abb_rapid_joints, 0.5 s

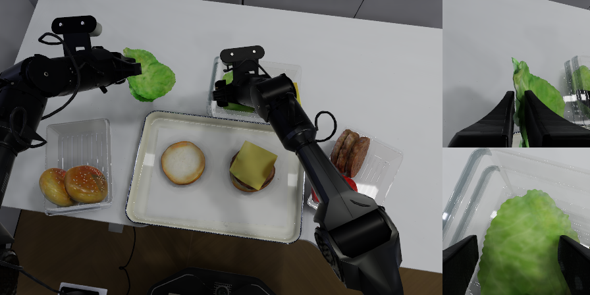R joints 34 140 -126 5 47 11, 512 43 46, 45 33 -83, 37 -91 -16, 69. L joints 5 99 -80 -33 42 18, 470 253 167, 62 -27 -74, -4 -95 31, 9. Camera 142 17 755, 30 5 -95, 15 -99 0
T_ROB_R: MoveAbsJ [34.4,139.8,-125.6,4.6,46.7,11.0], vmax, fine, tool0;
T_ROB_R: g_MoveTo 69.3;
T_ROB_L: MoveAbsJ [5.1,98.8,-80.5,-32.8,41.9,17.9], vmax, fine, tool0;
T_ROB_L: g_MoveTo 8.6;

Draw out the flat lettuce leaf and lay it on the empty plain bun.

T_ROB_R: MoveAbsJ [33.7,139.7,-125.0,5.0,47.0,10.0], vmax, fine, tool0;
T_ROB_R: g_MoveTo 75.3;
T_ROB_L: g_MoveTo 3.5;
